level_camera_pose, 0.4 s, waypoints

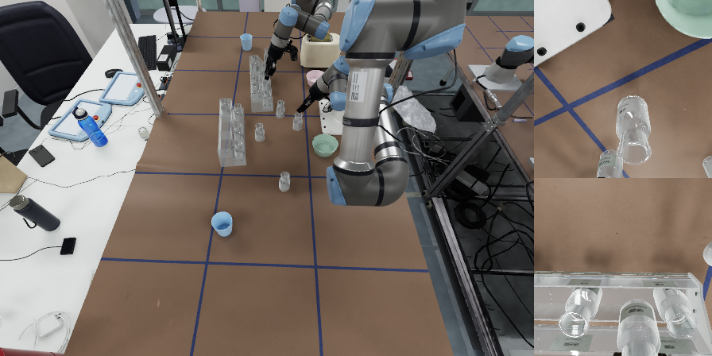R -11 841 1239, -34 94 -2, 6 0 -100, 36. L 155 857 1013, -42 87 27, -53 0 -85, 58. Camera 1000, -1 82 58, 100 1 0
R497710560466594498506500400036 L539714503458587527447500415058

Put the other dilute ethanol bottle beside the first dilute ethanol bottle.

R497711560466594498506500400000 L538716504457586527447500415059
